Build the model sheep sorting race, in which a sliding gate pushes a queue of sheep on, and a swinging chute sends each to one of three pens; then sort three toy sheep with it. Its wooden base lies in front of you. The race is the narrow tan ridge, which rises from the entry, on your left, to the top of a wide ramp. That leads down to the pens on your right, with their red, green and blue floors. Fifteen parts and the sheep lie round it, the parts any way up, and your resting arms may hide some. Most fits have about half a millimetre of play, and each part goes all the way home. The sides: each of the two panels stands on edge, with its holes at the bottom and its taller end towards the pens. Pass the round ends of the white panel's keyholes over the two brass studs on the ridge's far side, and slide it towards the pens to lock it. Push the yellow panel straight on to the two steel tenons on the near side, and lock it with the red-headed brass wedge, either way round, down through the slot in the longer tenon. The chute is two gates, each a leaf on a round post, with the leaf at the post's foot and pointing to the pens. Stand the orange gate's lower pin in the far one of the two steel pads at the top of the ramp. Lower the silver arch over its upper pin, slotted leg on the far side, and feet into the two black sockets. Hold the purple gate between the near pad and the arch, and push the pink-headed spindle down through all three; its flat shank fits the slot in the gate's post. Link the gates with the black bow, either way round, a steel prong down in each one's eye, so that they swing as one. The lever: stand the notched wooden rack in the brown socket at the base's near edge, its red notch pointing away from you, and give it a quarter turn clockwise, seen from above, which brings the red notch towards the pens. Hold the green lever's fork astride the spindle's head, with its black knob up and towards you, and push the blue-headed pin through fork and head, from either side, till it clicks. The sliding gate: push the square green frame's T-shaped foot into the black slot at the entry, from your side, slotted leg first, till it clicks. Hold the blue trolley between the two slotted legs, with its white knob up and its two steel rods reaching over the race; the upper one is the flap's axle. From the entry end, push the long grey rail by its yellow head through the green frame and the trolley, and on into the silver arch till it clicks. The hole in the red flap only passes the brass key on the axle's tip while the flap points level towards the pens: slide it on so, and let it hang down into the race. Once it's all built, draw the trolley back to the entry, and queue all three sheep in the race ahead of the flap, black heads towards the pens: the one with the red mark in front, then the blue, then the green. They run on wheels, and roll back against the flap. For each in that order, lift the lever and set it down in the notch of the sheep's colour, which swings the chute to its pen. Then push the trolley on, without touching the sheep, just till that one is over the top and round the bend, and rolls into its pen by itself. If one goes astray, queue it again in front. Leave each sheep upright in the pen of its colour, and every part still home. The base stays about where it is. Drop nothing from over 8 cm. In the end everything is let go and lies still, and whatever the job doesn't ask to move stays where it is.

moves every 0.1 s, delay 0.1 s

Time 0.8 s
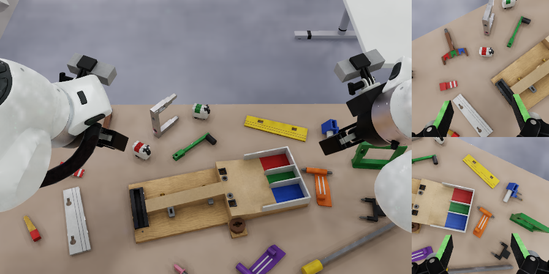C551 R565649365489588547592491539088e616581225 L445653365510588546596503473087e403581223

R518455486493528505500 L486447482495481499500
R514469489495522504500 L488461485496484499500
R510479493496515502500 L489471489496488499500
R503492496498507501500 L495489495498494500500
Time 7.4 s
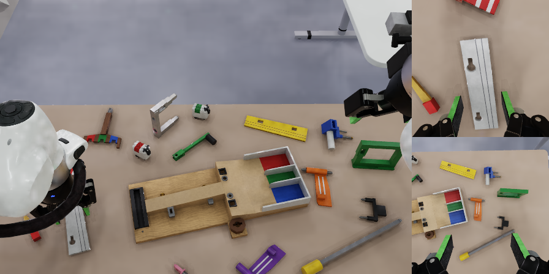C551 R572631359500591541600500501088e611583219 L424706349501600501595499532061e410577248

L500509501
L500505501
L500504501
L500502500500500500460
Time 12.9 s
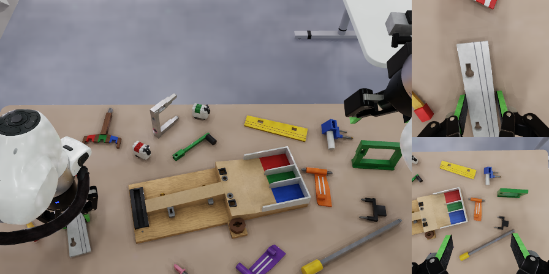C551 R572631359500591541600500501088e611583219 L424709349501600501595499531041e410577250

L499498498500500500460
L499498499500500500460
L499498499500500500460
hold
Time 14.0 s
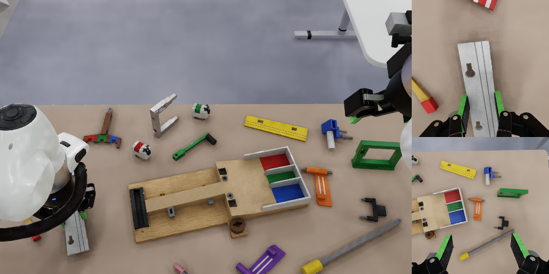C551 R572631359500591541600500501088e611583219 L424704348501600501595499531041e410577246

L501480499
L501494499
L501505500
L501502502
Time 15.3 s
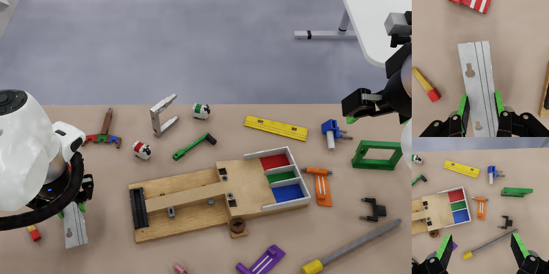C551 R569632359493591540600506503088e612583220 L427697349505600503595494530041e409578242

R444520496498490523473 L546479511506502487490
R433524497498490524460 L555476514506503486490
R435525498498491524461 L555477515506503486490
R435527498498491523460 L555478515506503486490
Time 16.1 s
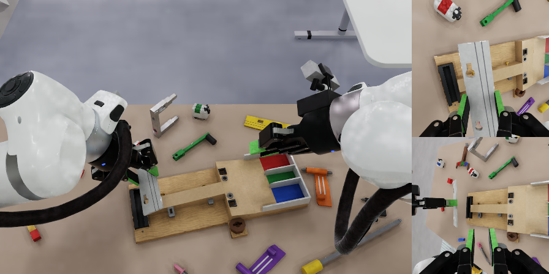C551 R520652357433570524574563524024e620577243 L470678361543588518587454518041e407577244

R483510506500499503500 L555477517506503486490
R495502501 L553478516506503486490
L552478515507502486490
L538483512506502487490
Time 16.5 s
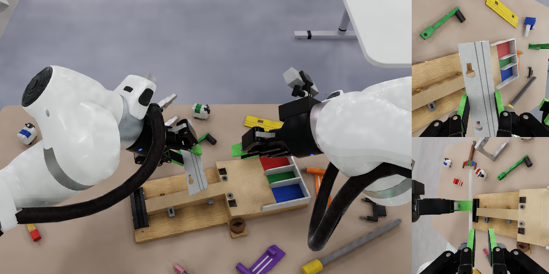C551 R514656359429567523571566525023e616576250 L496667368563574523575434509041e410577252

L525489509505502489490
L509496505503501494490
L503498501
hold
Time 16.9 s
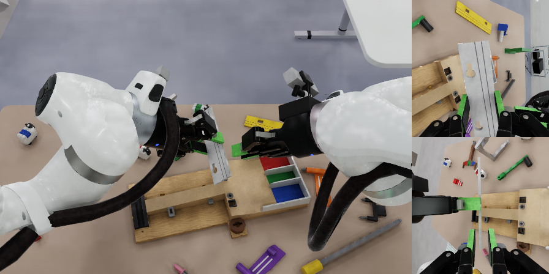C551 R514656359429567523571566525023e616576250 L503664370570566525568427504041e412578255

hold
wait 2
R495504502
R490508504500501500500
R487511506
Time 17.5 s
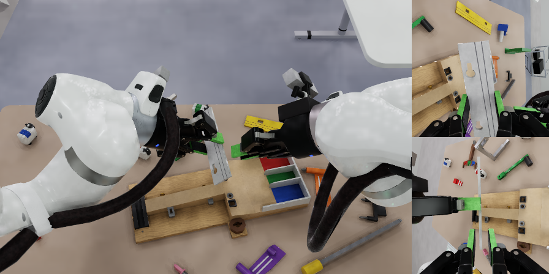C551 R512658359429567523571567524023e615576251 L503664370570566526568427504041e412578255

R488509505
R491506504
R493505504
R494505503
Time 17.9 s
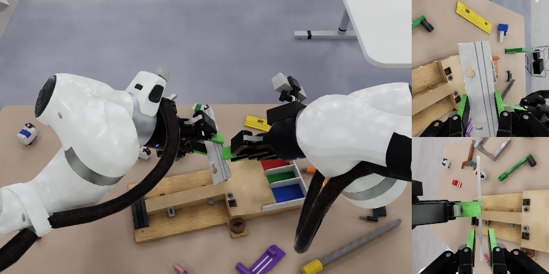C551 R508661361429567523571566524023e612576255 L503664370570566526568427504041e412578255

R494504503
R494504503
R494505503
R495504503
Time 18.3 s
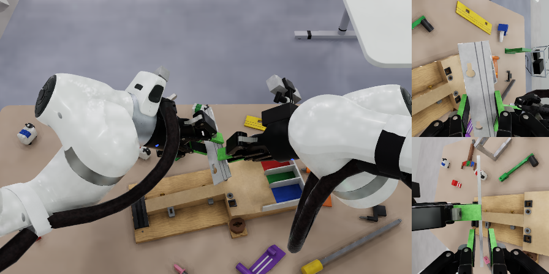C551 R506663361429567523571566524023e610576257 L503664370570566526568427504041e412578255

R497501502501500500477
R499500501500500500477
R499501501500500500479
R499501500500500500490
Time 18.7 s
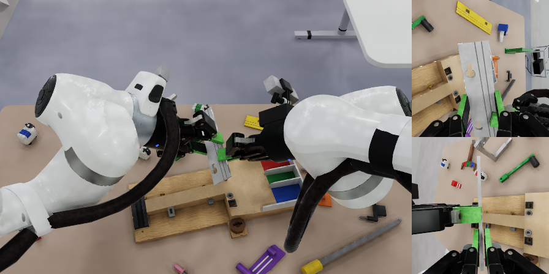C551 R506663362429567524571567524006e609577257 L503664370570567526568427504041e412578255

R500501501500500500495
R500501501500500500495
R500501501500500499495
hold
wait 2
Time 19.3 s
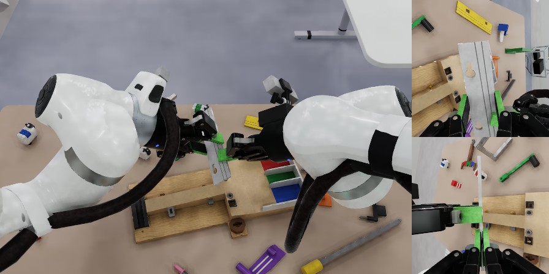C551 R506663362430567524571566524005e609577257 L503664370570567526568427504041e412578255

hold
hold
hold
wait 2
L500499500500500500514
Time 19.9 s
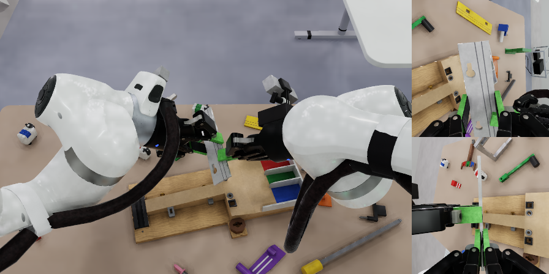C551 R506663362430567524571566524005e609577257 L503664370570567526568427504041e412578255

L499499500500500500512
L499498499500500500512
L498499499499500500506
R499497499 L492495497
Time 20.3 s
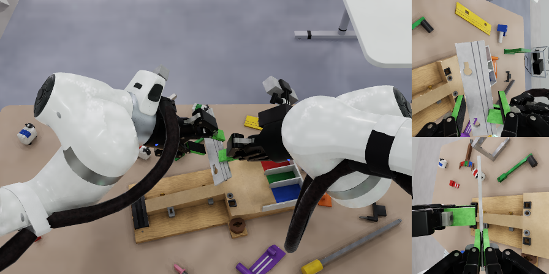C551 R506663362430568524572566524005e608577258 L503663370570566526568427505053e411578253

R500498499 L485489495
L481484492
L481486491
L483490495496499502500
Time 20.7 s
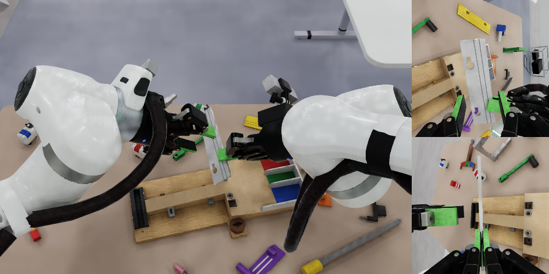C551 R506663362430567524571566524005e609577258 L496657367570566526568426505053e408577249

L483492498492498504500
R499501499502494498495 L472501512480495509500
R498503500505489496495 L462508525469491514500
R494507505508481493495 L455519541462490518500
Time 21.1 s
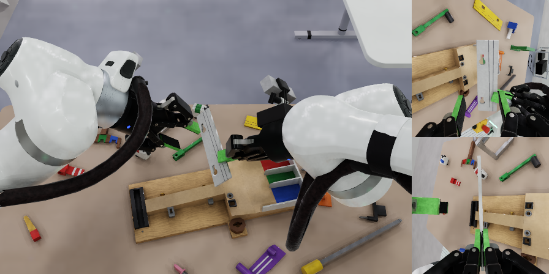C551 R506663361430568521571564530005e608577258 L487656369563576515572435524053e408578251

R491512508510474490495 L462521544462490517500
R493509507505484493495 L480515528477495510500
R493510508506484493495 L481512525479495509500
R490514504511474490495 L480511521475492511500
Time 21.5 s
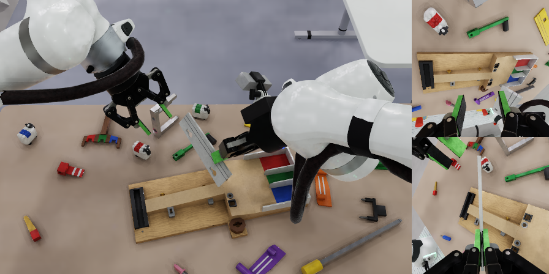C551 R503668363434575509564549560005e603578265 L473664383546587483576471558053e416586282

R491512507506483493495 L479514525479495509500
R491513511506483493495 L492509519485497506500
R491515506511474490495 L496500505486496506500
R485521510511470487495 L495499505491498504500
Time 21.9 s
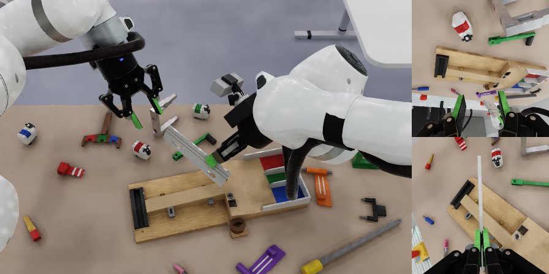C551 R500673365442581500548534581005e597580271 L467668389538585464574495567053e419596298

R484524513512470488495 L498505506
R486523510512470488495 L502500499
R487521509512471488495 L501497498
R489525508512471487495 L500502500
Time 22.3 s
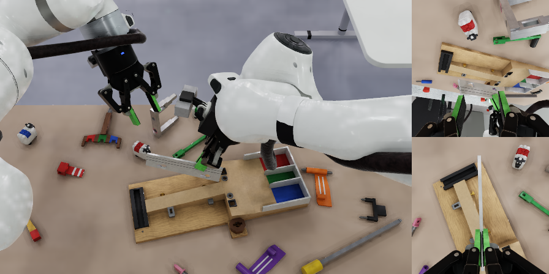C551 R494684369462592493505509599005e586587281 L466668391537584460573500568053e420600303

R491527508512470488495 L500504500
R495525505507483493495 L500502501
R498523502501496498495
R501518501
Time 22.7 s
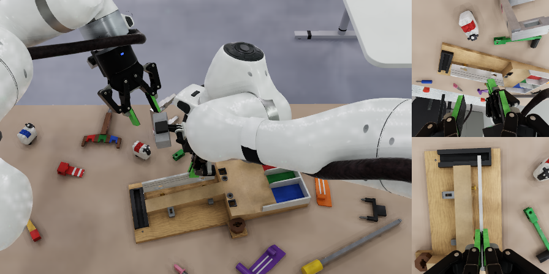C551 R491693371475597495479500598005e580592286 L466668391537584460573500568053e420600303

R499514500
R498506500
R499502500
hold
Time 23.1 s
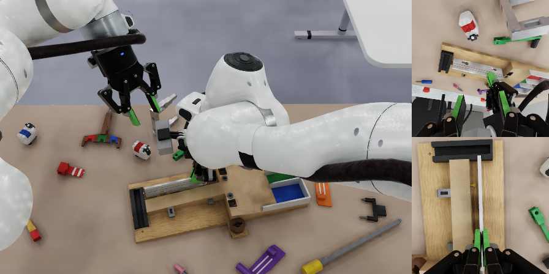C551 R492698371475597494479500598005e579593287 L466668391537584460573500568053e420600303

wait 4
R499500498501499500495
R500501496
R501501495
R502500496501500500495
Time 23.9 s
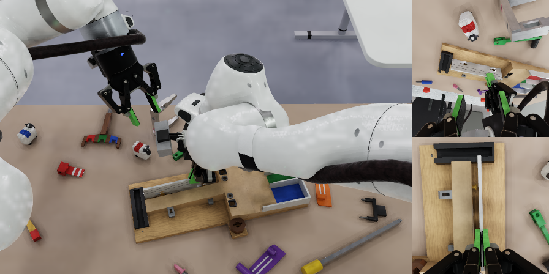C551 R491698369474596495478499597005e579592287 L466668391537584460573500568053e420600303

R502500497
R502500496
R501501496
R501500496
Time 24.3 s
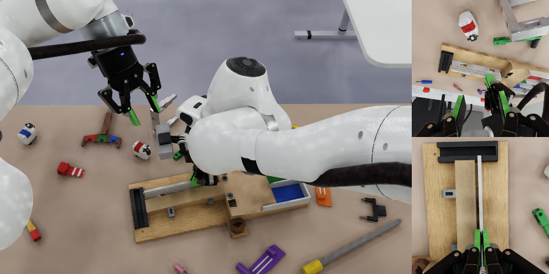C551 R492698368474596495478499597005e580592286 L466668391537584460573500568053e420600303

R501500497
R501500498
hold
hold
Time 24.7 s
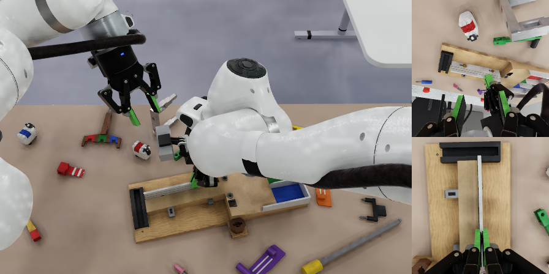C551 R492698367474596495477499597005e580591285 L466668391537584460573500568053e420600303

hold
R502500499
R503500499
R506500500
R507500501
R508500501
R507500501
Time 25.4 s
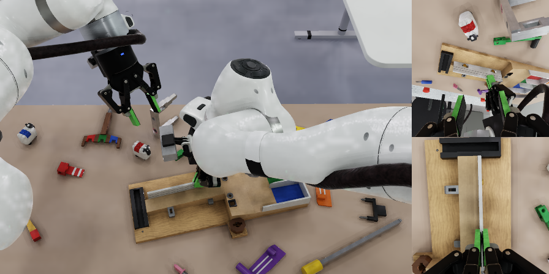C551 R494698368474597496478499598005e581591285 L466668391537584460573500568053e420600303

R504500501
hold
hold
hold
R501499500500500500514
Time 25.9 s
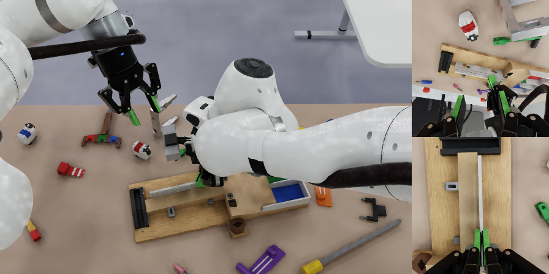C551 R495698368474596496478499597005e582590285 L466668391537584460573500568053e420600303

R500498500500500500514
R500498500500500500513
R500498500
R502492500
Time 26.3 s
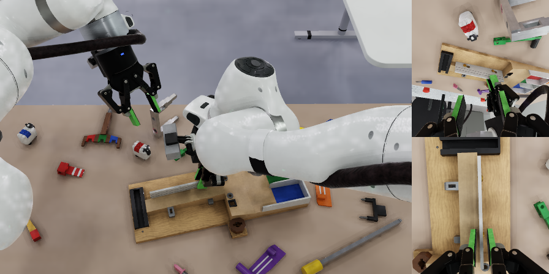C551 R495698368474596496478498598019e582590284 L466668391537584460573500568053e420600303

R504486501
R513474507499503498500
R521468514499507496500
R536479531499511494510
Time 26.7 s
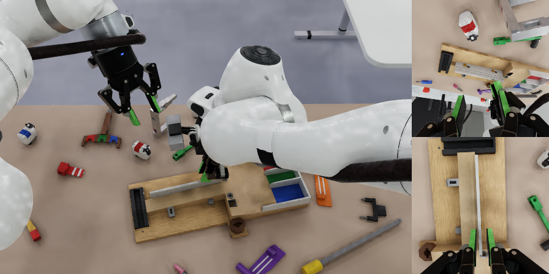C551 R499690370475597496481499598019e584589284 L466668391537584460573500568053e420600303

R546495544500513493510
R551510553500514492521
R546511551499513493513
R544510549499513493524
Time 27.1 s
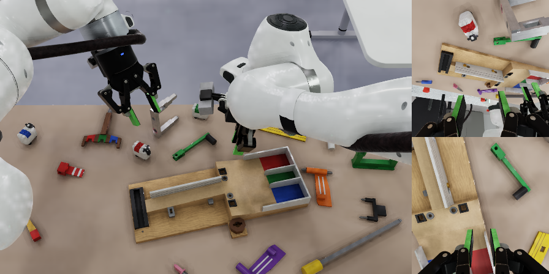C551 R519688389484599500501501600035e586590289 L466668391537584460573500568053e420600303

R546512551499513493515
R544514550499513492519
R540514547499513493511
R529510536500512494506
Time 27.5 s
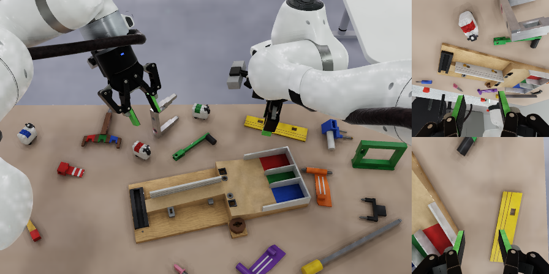C551 R539694409494600500521501598057e585598299 L466668391537584460573500568053e420600303

R521507525500510494500
R507502510500505496500
R500500503
hold
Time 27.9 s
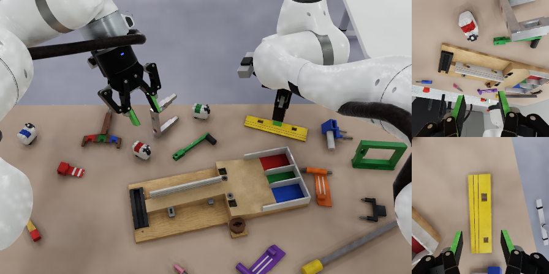C551 R546696418501600501531499595061e583605306 L466668391537584460573500568053e420600303

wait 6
R499505500
R499510500
R499517501
R499521502499500500500
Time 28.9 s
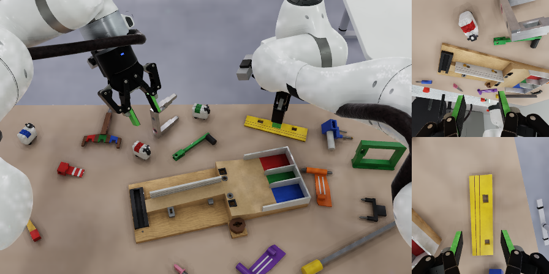C551 R546700418501600500532499595061e583606307 L466668391537584460573500568053e420600303

R499521502
R499519503
R499513502
R499509501
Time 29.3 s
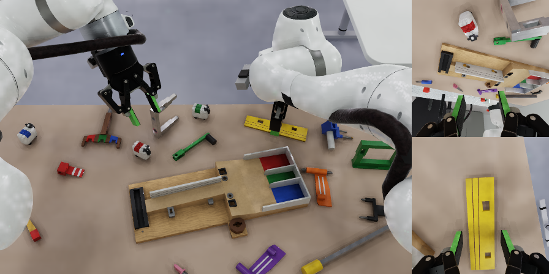C551 R546708418501600499532500595061e582608308 L466668391537584460573500568053e420600303

R499505501
R499504501
R499503501500500501460
R499501501500500501460
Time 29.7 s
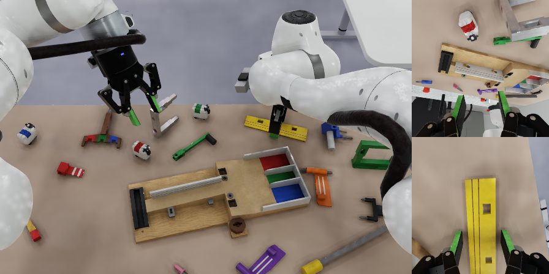C551 R546709418501600499532500595060e582609309 L466668391537584460573500568053e420600303

R500501501500500500460
R500500501500499500460
R500501500500499500460
R500501500500500500460
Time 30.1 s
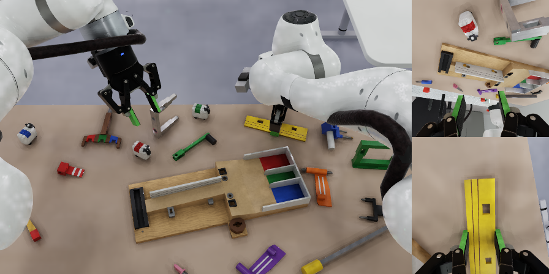C551 R546709418501600499532500595041e582609309 L466668391537584460573500568053e420600303

R500501500500500500460
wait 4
R500493500
R500486501
R500473500
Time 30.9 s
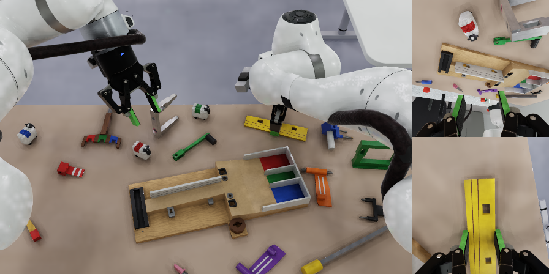C551 R546708418501600500532500595041e582608308 L466668391537584460573500568053e420600303

R500467500
R500479500
R500495501
R501504501
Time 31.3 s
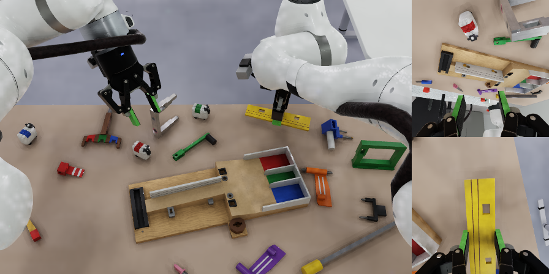C551 R546699418501600499532501595041e583606307 L466668391537584460573500568053e420600303

hold
R500497501
hold
hold
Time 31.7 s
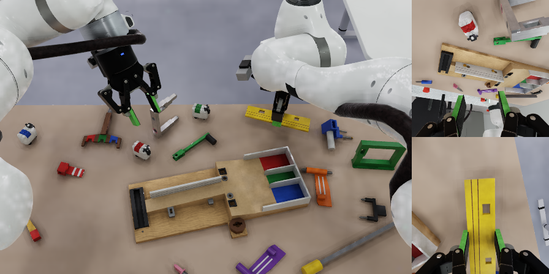C551 R546699418501600499532500595041e583606307 L466668391537584460573500568053e420600302

hold
R494495493498502505490 L501500499505506498500
R489491486497504510490 L501499498510511496500
R480482471495506515490 L503497493518519494500
R473477461494506517490 L505494488523526492500
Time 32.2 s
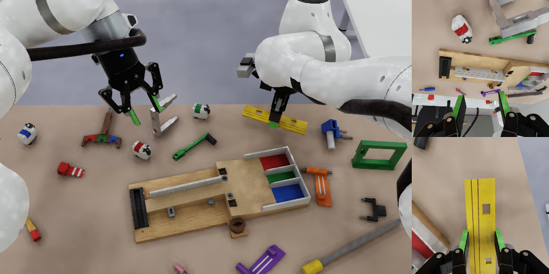C551 R541695412488599495536509593041e586602304 L467667391536587466583486553053e419596297

R466474453494506518490 L507493483526530493496
R467474454494507517490 L508494481526532493500
R468474453494507517490 L508494480526532495492
R467474454494507517490 L508493481526532496495
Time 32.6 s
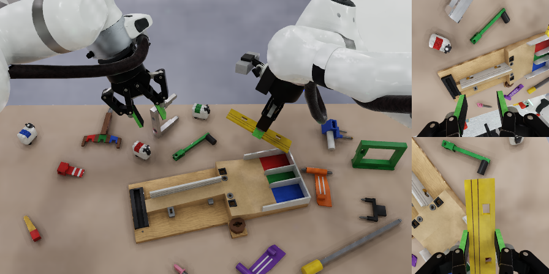C551 R529685395466593489540525588041e591592294 L470664385534592482594467507048e417586282

R467474454494507517490 L509492481526533498491
R467474454494507516490 L509492480525534499495
R468474456494507517490 L510493480525534501492
R469475457494507518490 L509492481525533501500
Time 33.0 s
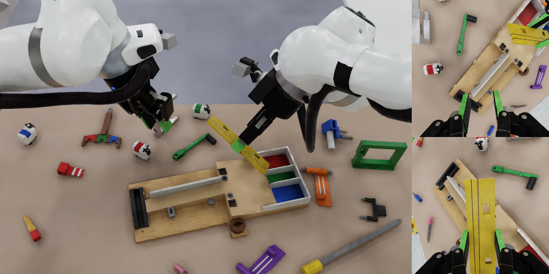C551 R512672373441579484540546579041e598583280 L476659376532595503577475442039e413579263

R478483469496506516490 L510492481524533503491
R486489480496506513490 L509493481524534504495
R494495493498503507490 L510493482525534505491
R499498499 L510493482525533505495
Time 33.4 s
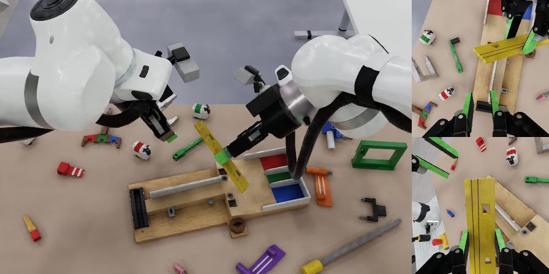C551 R506667364427566485536557574041e601580273 L481655369533592520537507407028e408577248

R500499502 L509493482525532507493
L511493483525532508500
L510494485525532509495
L510495486526532510500
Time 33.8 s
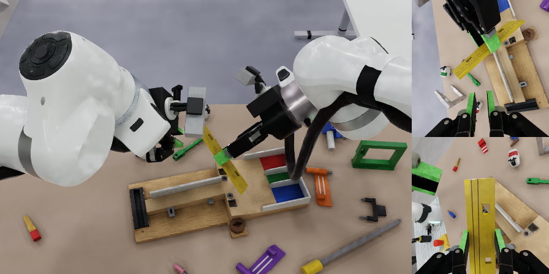C551 R506667364427566485536557574041e601580273 L485652363535587535493540409021e403578239

L510496487526531510500
L510497487526530511500
L510499491527530512500
L510500494527529512500
